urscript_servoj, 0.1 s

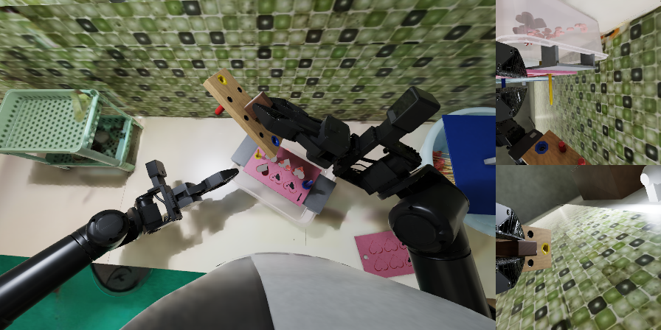R joints 19 -16 12 -133 -41 27 37, 336 50 307, 42 89 17, 82 -29 -50, 18. L joints 31 56 -20 -107 103 18 -43, 251 118 121, 50 -86 2, -7 -2 100, 9. Camera 144 44 607, 26 8 -96, 6 -100 -6
servoj([0.3301, -0.2743, 0.2058, -2.3162, -0.7239, 0.4775, 0.6457]) # right
rq_move(205) # right
servoj([0.5484, 0.9846, -0.3488, -1.8670, 1.8045, 0.3205, -0.7588]) # left
rq_move(230) # left

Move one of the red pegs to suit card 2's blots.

rq_move(255) # right
servoj([0.4839, 0.9551, -0.3056, -1.8461, 1.6628, 0.1951, -0.8702]) # left
rq_move(232) # left
